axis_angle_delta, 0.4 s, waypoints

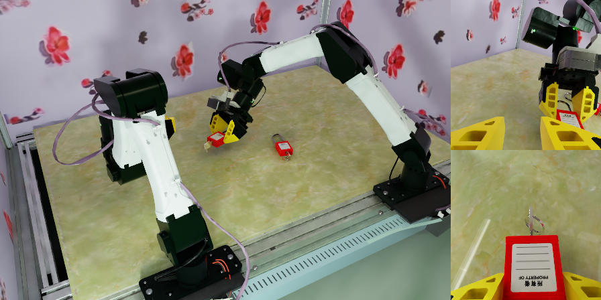R 359 56 62, -29 73 -62, 94 32 -6, 38. L 394 196 134, 39 -92 3, -91 -38 18, 26. Camera -492 481 693, 72 -37 -58, -46 -89 0

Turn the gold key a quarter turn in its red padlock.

right position: 1.0 1.4 -3.8; rotation: 0.43 -0.84 0.33 1.0; gripper: 0.0
left position: 0.4 0.8 0.2; rotation: -0.22 0.40 0.89 1.6; gripper: 2.6
